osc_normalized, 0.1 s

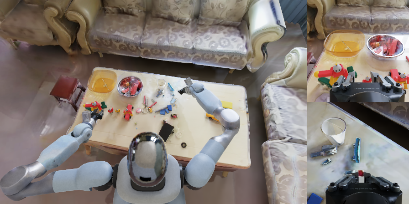R 719 -241 78, 48 27 -84, 51 -86 1, 12. L 471 347 218, 79 -7 -61, -9 -100 0, 38. Camera -114 -12 1373, 49 -1 -87, 0 -100 1

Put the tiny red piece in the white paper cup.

[0.075, 0.134, 0.059, 0.010, -0.017, -0.183, 1.00, 0.000, 0.000, 0.000, 0.000, 0.000, 0.000, 0.25]
